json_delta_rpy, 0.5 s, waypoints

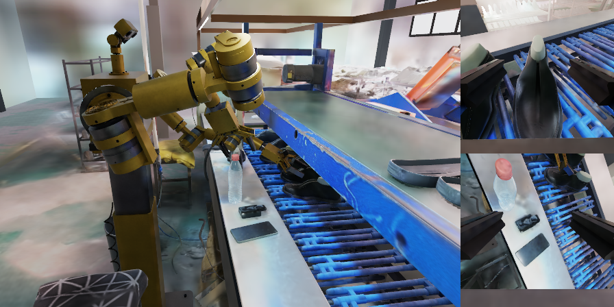R 383 -148 274, 44 32 -84, 87 -38 32, 91. L 727 43 93, 79 -46 -41, -50 -87 0, 90. Camera 204 -1148 644, 13 93 -34, 99 -14 0

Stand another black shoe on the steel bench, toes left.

{"right": {"position": {"x": 0.0, "y": 0.2, "z": 0.0}}, "left": {"position": {"x": 43.1, "y": -24.2, "z": -69.5}, "rotation": {"roll": 2.5, "pitch": 3.8, "yaw": -0.4}, "grip": 1.00}}
